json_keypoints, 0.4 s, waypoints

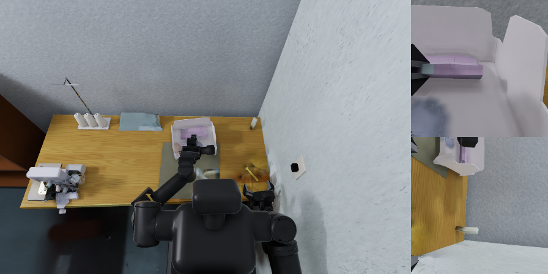R 257 -220 177, 96 15 -24, 15 -99 -1, 107. L 556 94 67, 84 -6 -54, -54 -7 -84, 7. Camera -131 35 1338, 48 0 -88, 1 -100 1
{"right": {"points": [142.2, -238.1, 206.1, 247.3, -157.2, 177.8, 266.9, -282.2, 176.1]}, "left": {"points": [455.1, 101.2, 131.0, 548.8, 93.1, 55.3, 563.4, 95.0, 78.1]}}

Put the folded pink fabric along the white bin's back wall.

{"left": {"points": [454.6, 100.7, 128.3, 549.1, 92.5, 54.0, 561.5, 94.1, 73.0]}}
